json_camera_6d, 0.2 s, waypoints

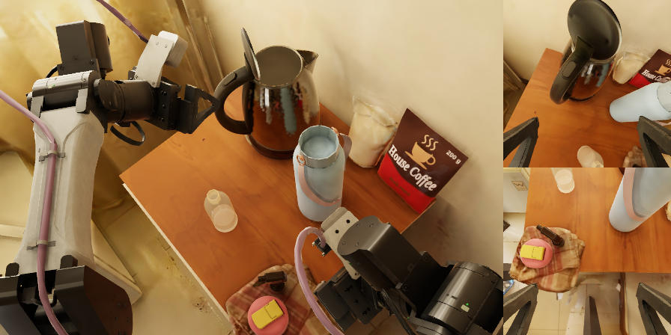R 138 146 676, -26 3 97, 75 -62 22, 89. L -94 -113 740, 66 -16 73, 73 35 -59, 89. Camera 862, -13 -47 -87
{"right": {"position": [0.138, 0.146, 0.676], "rotation": [-0.606, -0.784, -0.135, 0.753, -0.620, 0.220], "gripper": 0.089}, "left": {"position": [-0.094, -0.113, 0.740], "rotation": [0.159, -0.925, -0.346, 0.731, 0.346, -0.589], "gripper": 0.089}}

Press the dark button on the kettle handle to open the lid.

{"right": {"position": [0.139, 0.146, 0.676], "rotation": [-0.604, -0.785, -0.140, 0.752, -0.619, 0.225], "gripper": 0.090}, "left": {"position": [-0.094, -0.111, 0.742], "rotation": [0.157, -0.929, -0.335, 0.734, 0.337, -0.590], "gripper": 0.090}}
